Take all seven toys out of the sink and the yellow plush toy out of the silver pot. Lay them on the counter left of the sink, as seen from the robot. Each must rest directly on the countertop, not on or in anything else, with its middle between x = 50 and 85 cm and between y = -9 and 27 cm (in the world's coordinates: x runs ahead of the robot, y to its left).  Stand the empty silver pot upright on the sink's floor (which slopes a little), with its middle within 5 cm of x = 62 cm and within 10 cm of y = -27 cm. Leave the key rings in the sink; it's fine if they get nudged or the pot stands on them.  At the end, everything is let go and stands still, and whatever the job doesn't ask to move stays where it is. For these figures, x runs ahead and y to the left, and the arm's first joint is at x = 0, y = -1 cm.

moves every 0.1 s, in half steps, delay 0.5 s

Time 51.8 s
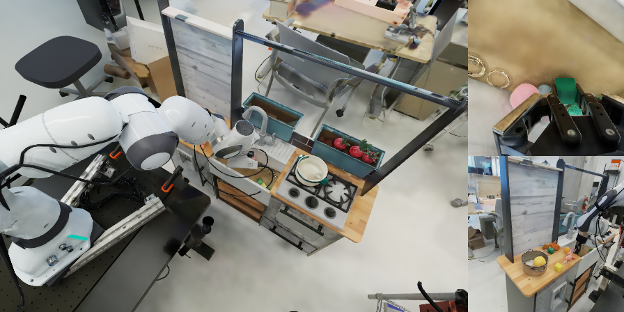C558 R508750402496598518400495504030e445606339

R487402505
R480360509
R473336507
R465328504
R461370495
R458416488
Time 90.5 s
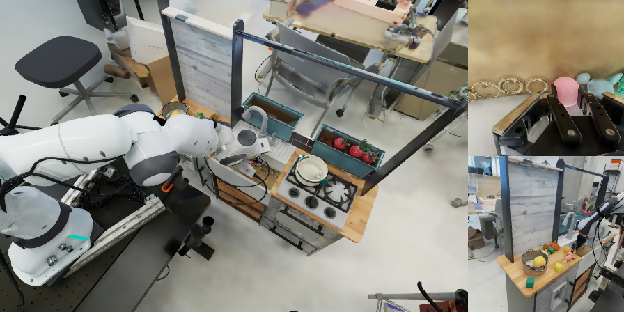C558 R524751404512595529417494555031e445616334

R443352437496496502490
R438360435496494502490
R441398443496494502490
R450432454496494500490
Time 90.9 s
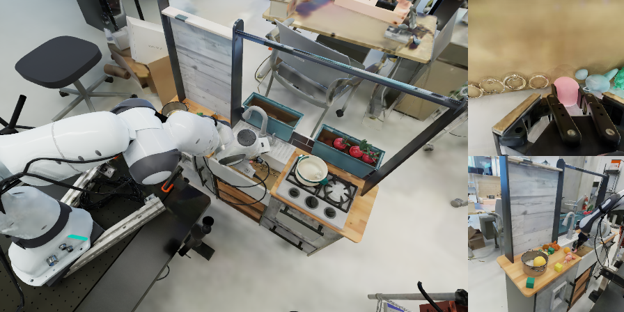C558 R524744402513594531418493556031e448606332

R460460463496496500490
R469476472
R475482478
R482480479
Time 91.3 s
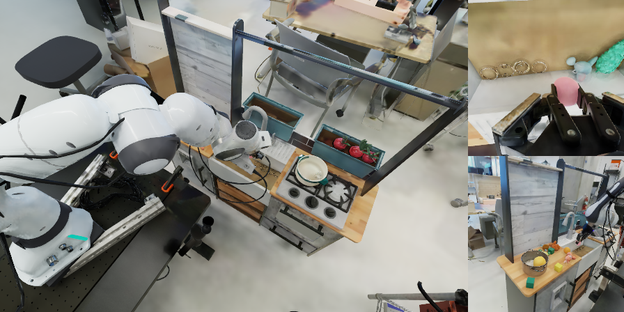C558 R522727397512594531418492556031e451589329

R483484481
R480492483
R478502485
R483508490
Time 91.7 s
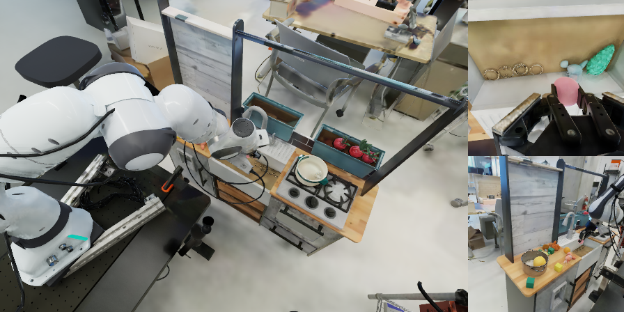C558 R519724395512595530417492556031e451582327

R491510495
R499508498
R503504503
R506502504
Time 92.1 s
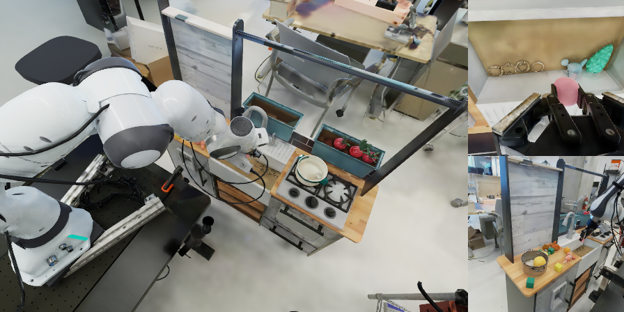C558 R518721393513595530416494555031e450579326

R504502505
R504502505
R504502505
R504502505
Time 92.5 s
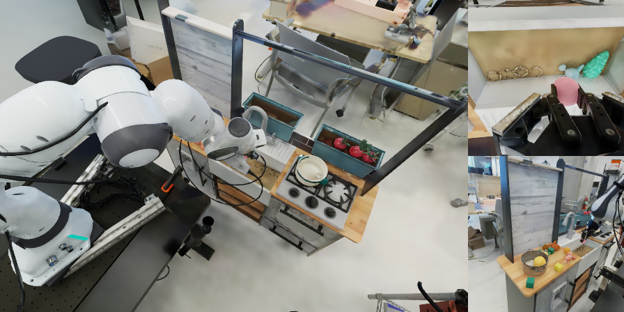C558 R516722392512595529416493554031e450578326

R504502505
R506502504
R503502503
R503504501
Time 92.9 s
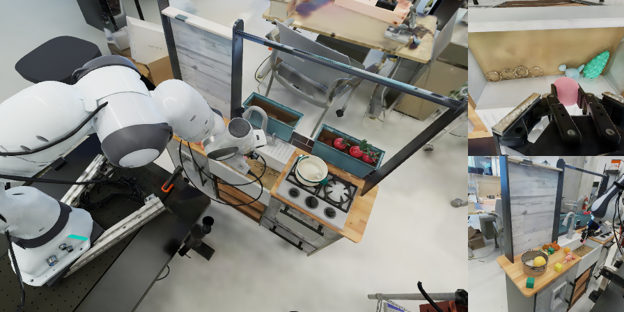C558 R516722392512595529417493555031e450578326

R500504500
R500506500
R486476508
R472448516
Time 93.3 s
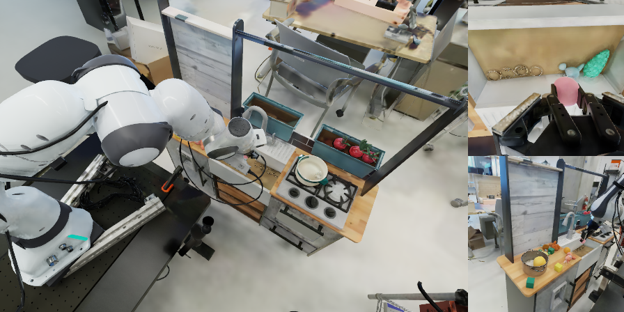C558 R516721393512595530417494555031e450578327

R448414537
R424386550
R411388556
R406402551
R408420539
R431448516496504502490
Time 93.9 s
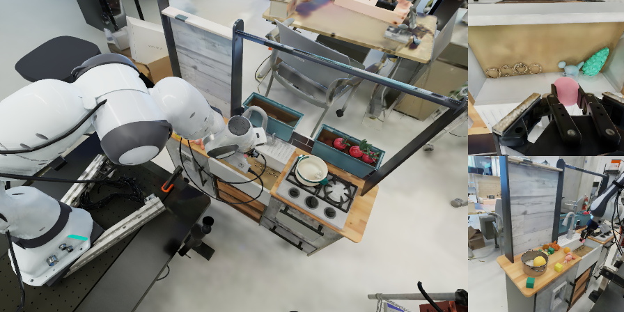C558 R516719395513595530416494554031e448575328

R435464517496506502490
R434474524498506501490
R427478538498506501490
R439482530
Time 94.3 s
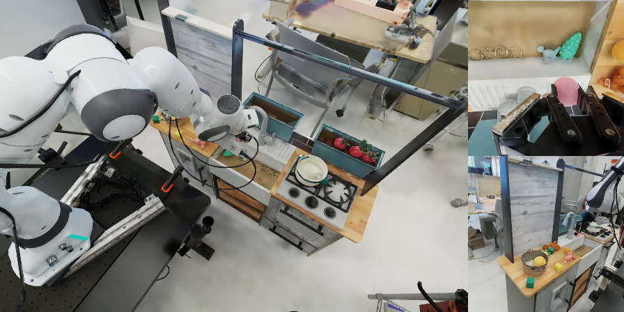C558 R505705408512594531415493552031e442565333

R440482537
R441484540
R438486548
R448486537
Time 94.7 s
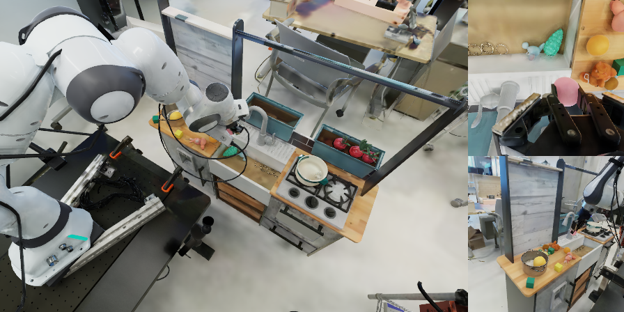C558 R498702413512594531415494552031e438560337

R452486545
R455488552
R455488563
R463492551
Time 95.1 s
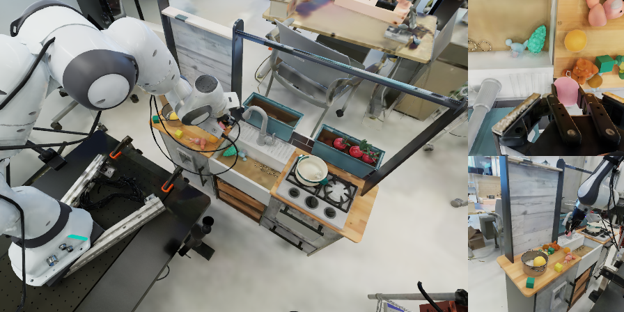C558 R489701421512594531415494552031e433560343

R463502555
R464514559
R462522568499506503490
R470524556
